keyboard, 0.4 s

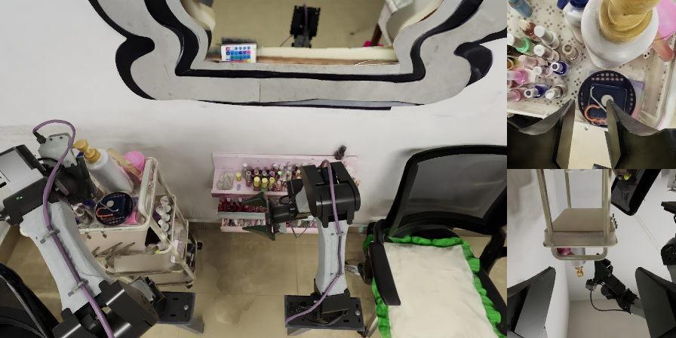R -21 850 376, -94 35 -3, 3 -1 -100, 86. L -427 617 349, -19 68 71, 97 2 24, 34. Camera 950, 0 83 55, 100 0 0

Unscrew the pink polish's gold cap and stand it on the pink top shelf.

L> d47 w3 e6 x1
